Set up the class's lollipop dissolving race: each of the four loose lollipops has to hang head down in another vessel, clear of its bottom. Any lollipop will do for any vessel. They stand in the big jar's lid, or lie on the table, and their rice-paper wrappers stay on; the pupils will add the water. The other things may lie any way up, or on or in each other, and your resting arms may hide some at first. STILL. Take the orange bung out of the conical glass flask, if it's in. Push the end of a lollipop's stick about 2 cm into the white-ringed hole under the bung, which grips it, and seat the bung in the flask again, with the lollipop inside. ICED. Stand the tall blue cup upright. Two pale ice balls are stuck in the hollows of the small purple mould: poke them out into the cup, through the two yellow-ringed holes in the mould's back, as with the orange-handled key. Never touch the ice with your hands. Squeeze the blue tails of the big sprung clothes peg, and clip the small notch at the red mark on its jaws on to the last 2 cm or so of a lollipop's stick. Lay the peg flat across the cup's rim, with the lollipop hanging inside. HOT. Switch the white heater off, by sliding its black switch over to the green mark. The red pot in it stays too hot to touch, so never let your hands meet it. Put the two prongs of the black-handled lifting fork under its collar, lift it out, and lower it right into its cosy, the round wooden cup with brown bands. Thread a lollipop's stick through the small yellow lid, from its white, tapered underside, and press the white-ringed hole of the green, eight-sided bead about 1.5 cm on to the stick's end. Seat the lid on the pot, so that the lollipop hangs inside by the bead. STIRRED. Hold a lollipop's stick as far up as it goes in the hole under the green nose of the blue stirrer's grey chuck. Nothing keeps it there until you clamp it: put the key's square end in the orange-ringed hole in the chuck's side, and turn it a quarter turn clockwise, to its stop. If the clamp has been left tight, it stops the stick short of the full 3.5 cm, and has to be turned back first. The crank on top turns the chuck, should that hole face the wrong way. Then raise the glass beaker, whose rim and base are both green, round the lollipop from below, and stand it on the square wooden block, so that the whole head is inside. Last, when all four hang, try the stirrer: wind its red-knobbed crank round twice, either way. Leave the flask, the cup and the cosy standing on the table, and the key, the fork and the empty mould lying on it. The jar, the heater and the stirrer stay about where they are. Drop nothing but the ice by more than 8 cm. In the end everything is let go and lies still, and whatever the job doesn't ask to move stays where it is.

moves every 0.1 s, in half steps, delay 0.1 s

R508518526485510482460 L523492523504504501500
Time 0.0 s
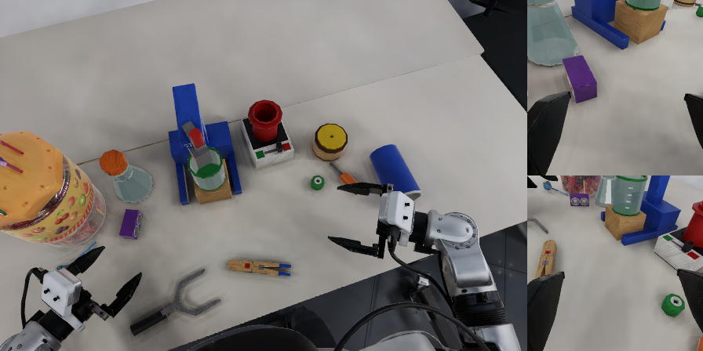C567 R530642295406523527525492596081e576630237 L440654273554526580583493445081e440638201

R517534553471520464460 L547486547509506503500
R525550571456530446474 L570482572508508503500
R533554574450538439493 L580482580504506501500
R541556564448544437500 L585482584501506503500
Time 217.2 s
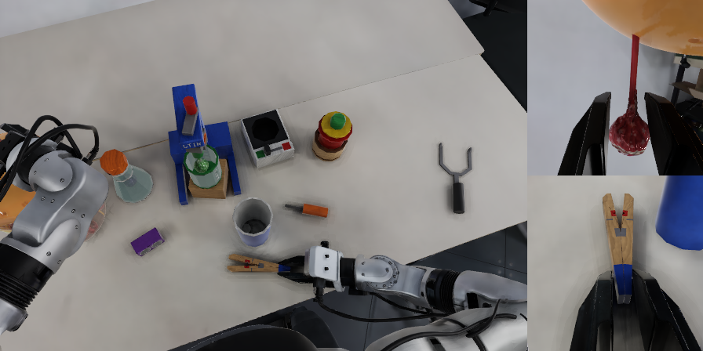C567 R508668276408537511512500599012e578620256 L412604306418529549451507413022e434586242

R501500498500498500489 L498508499
R500500500500500500489 L498508499
L498508499499500497478
L498506499499500497478
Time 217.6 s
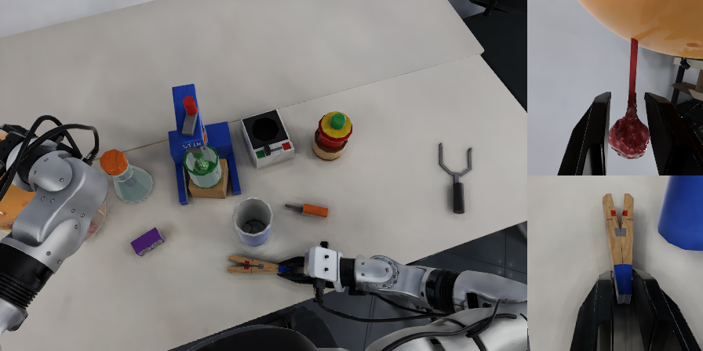C567 R508668275408537510511500599012e578620256 L411604306418530549451507413016e434587243

L500502500500500500491
hold
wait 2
R500476500
R500450500
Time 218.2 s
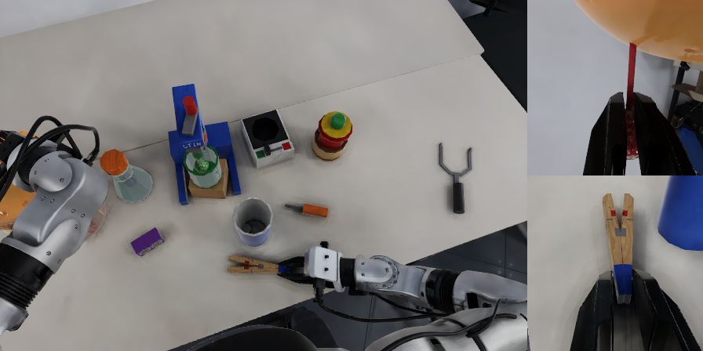C567 R508668275408537510511500599012e578618256 L411605306418530549451507413005e434587243

R495416502499488502490 L501472498
R488398510497480508490 L501444498
R481386517497472509490 L503424497503500486497
R479380522496468511490 L505412498508500471497
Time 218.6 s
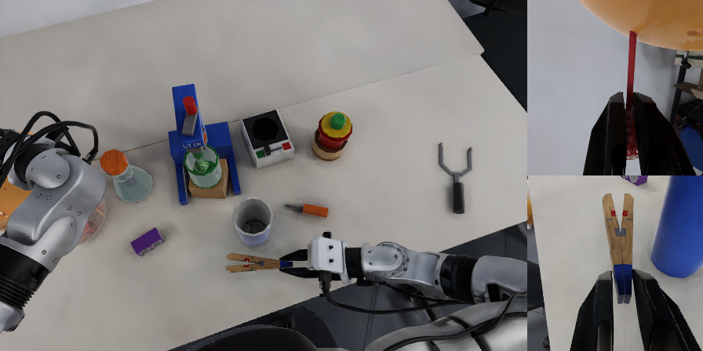C567 R508656276408538502502500600012e579608259 L412600306418531548451506413005e434585242

R481384542497470508490 L524466492505506438497
R485392558498476506490 L540506489505510415497
R492412576499484504490 L560534488506514400497
R497428584499490502490 L572542490505516398497
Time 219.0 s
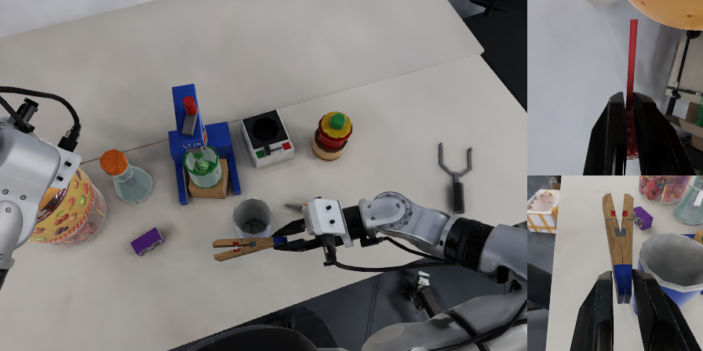C567 R505637283408535484483501599012e577601263 L414595304434555551456526414005e435580238

R498444576 L581552489503516397497
R501454566502498501490 L587556489503516397497
R501470543 L591556488503516397497
R501480526 L593552489503516397497
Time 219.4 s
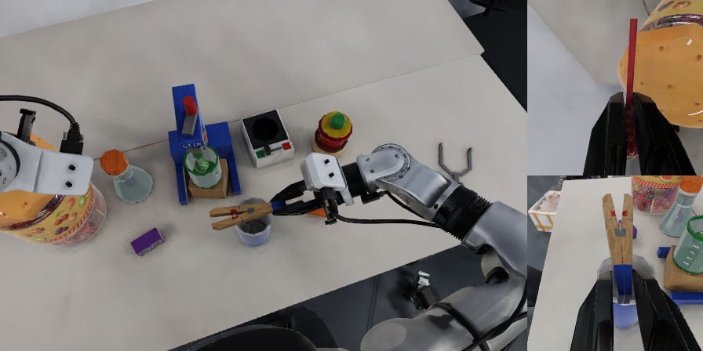C567 R504630294409535479478502598012e574603268 L424605301479582553475548416005e431583235

R502486513 L600548489503516397497
R498484510 L602542488506516396497
R498484510505502504490 L603538486506514396497
R498482510505502504490 L605532487506514396497
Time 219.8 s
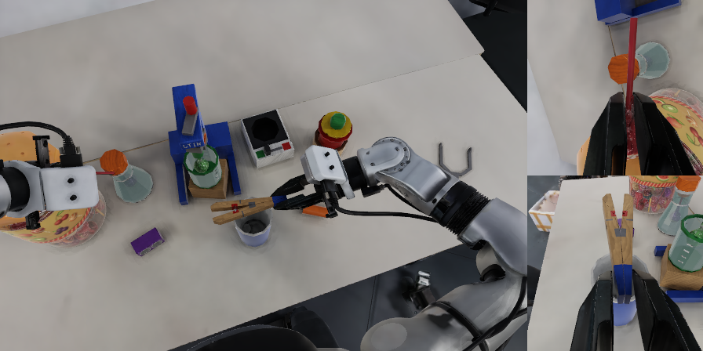C567 R504629295409535479478503598012e574604269 L437618298531580552503554416005e427591231

R497486508 L605524485507510394497
R499490504 L602518484507508394497
R499494502 L600512481507506394497
R499496502 L599508480507504394497
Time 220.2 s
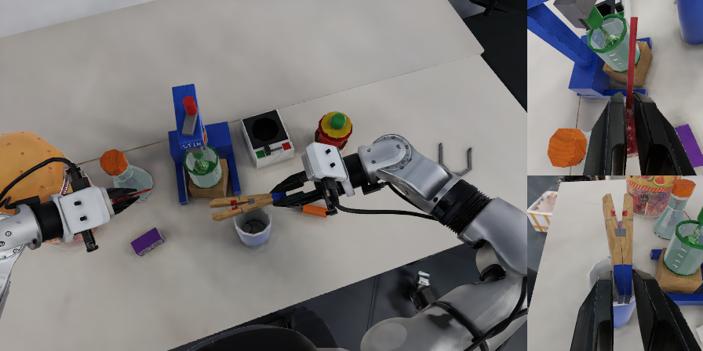C567 R504628296408535479478501598012e574603269 L452630294572549549531541414005e425602228

L595506477507502394497
L590504475507498394497
R484500496 L574500478504494408497
R467498492 L556496482503492420497e538594490
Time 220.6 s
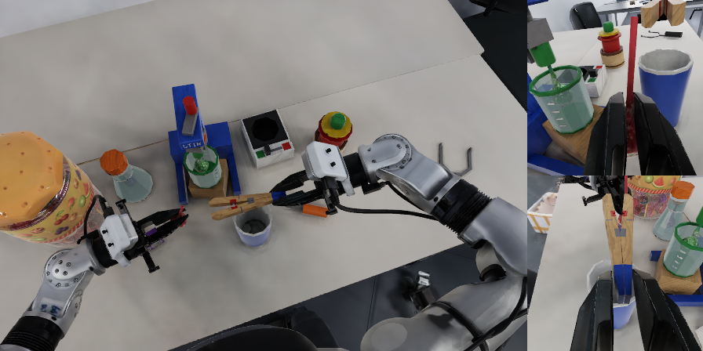C567 R504627296408534480479501598012e573603269 L472639288587493548549510413005e428619228

R469500491 L526490492504494455497e525558490
R484506492 L506484500506496479497
R497510497 L494480504506498496497
R498506495 L498488499
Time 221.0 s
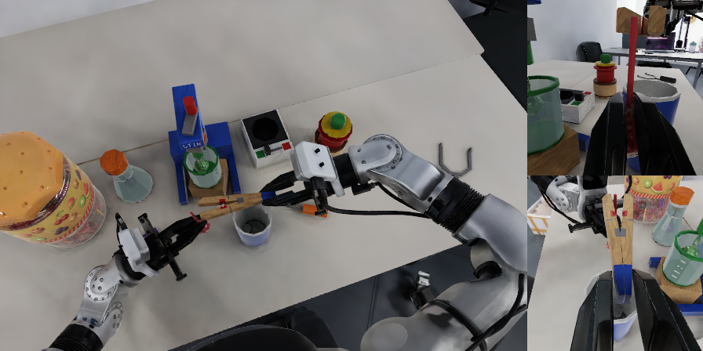C567 R500626295408534480479501598012e573604270 L476639287583477551553501415004e432628227

R499506496 L501490498
R499506496 L501490498
R499506497 L501492498
L498494499
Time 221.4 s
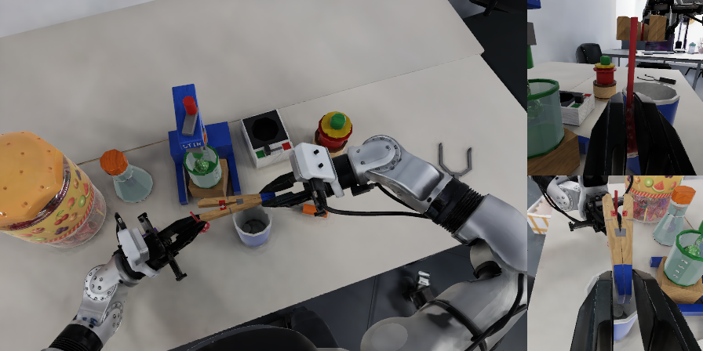C567 R500627295408534480479501598012e573604270 L476638287583476551552501415004e432628227

hold
hold
hold
hold
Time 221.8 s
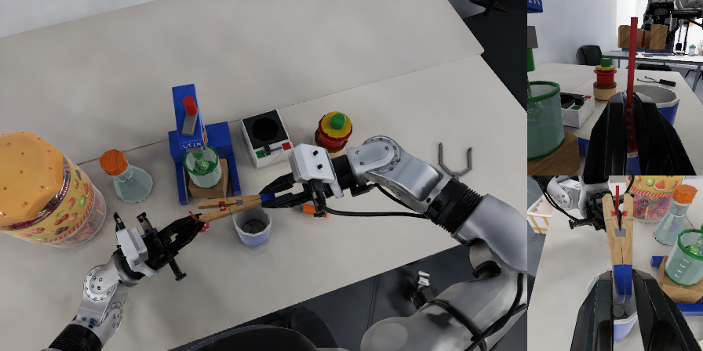C567 R500627295408534480479501598012e572604270 L476638287582475551553501415004e431628227

R488494498505500493490
R476488496510500484490
R467490492507500486490
R469500491501500492490
R473506492
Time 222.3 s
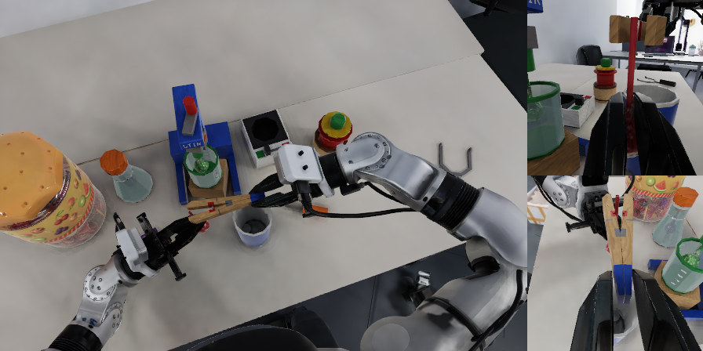C567 R495625294410540481478498598012e571603272 L476638287582475551553501415004e431628227

R478504496
R482502498
R484500498
R484500496
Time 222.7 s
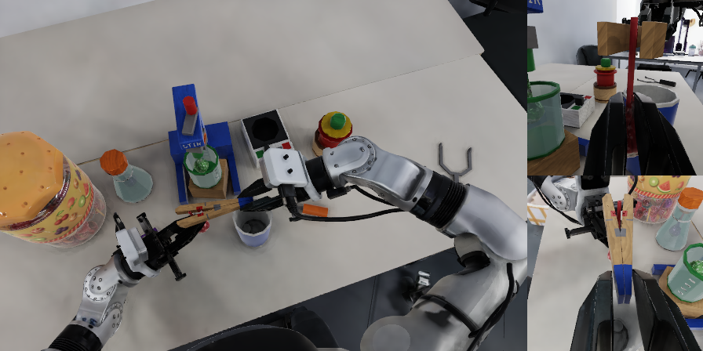C567 R491626293411541480478499598012e569604274 L476638287582475551553501415004e431628227

R484500496
R484500496
R487498500
R494498500
